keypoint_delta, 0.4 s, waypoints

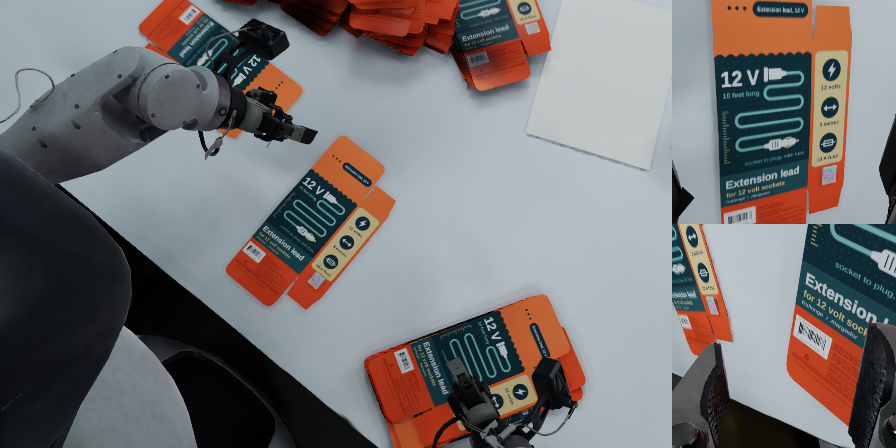R 176 1104 55, -22 69 69, 37 72 -59, 52. L -67 1027 405, 61 79 12, 70 -46 -54, 80. Camera 1210, 0 97 24, 100 0 0

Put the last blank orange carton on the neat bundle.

R475489552498502501516507493 L500500500503498498497502503
